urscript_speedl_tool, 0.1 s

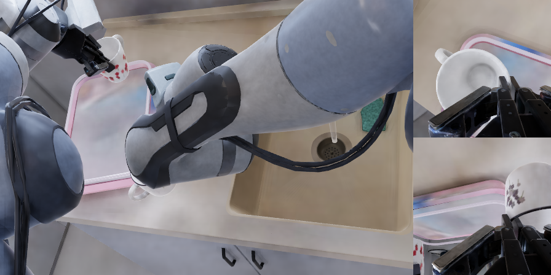R -339 713 446, -63 77 13, -25 -3 -97, 7. L -458 687 672, 17 96 20, 36 13 -92, 8. Camera 856, -26 81 52, 95 31 0

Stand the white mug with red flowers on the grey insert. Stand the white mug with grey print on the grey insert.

speedl(in_tool([0.000, 0.000, 0.000, 0.00, 0.00, 0.00]), a=5) # right
rq_move(255) # right
speedl(in_tool([-0.124, 0.025, -0.033, 0.00, 0.00, 0.00]), a=5) # left
rq_move(254) # left
